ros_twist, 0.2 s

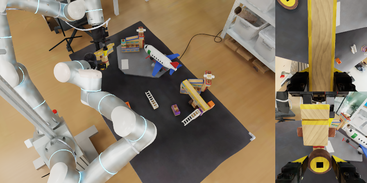R 460 199 147, 66 30 -69, 67 -66 35, 51. L 502 262 175, -24 -62 -74, 66 -67 35, 31. Camera 181 -611 1260, 28 41 -87, 83 -56 0

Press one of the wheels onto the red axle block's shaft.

right_twist: {linear: {x: 0.084, y: -0.077, z: 0.071}, angular: {x: -0.09, y: 0.14, z: -0.06}}
right_gripper: {position: 0.012}
left_twist: {linear: {x: 0.121, y: 0.055, z: 0.056}, angular: {x: -0.02, y: 0.07, z: 0.01}}
left_gripper: {position: 0.000}
